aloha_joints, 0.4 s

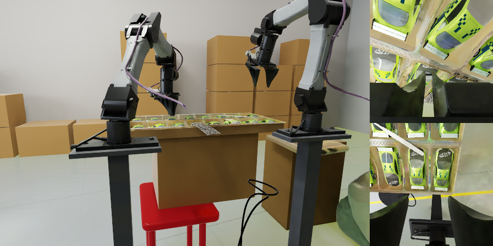R joints 4 81 74 -63 -1 5, 276 -285 170, 33 5 -94, 0 -100 -5, 61. L joints -27 126 102 -67 -1 -55, 343 107 44, -2 3 -100, 46 -89 -3, 9. Camera -625 269 181, 96 -22 -18, -23 -97 0
[-0.469, 2.204, 1.785, -1.177, -0.016, -0.953, 0.11, 0.071, 1.414, 1.289, -1.104, -0.020, 0.080, 0.70]

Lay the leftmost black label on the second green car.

[-0.453, 1.931, 1.523, -1.107, 0.001, -0.760, 0.07, 0.071, 1.414, 1.289, -1.104, -0.020, 0.080, 0.70]
